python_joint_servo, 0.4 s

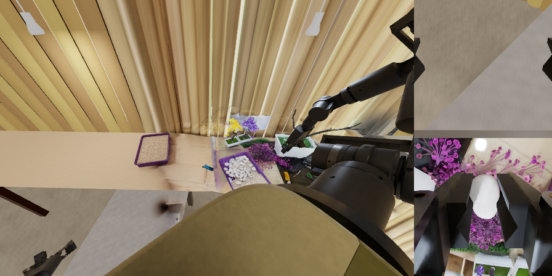R joints 60 41 -109 -106 -64 -27 20, 301 -735 196, 16 -9 -98, 17 98 -7, 16. L joints -80 -90 104 -100 19 45 -21, 593 426 8, 73 4 -69, 3 -100 -2, 77. Torso joints 247. Base. Head -34 41. Camera 103 -34 795, 61 -43 -67, -58 -82 0
right.servo_j([1.048, 0.714, -1.902, -1.848, -1.116, -0.465, 0.347])
right.gripper.move(0.016)
left.servo_j([-1.392, -1.572, 1.809, -1.737, 0.336, 0.791, -0.375])
left.gripper.move(0.077)
torso.move(0.247)
base.move(0.000, 0.000, 0.000)
head.move(-0.600, 0.723)

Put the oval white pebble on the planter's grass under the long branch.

right.servo_j([0.968, 0.608, -2.133, -1.731, -1.230, -0.075, 0.489])
right.gripper.move(0.011)
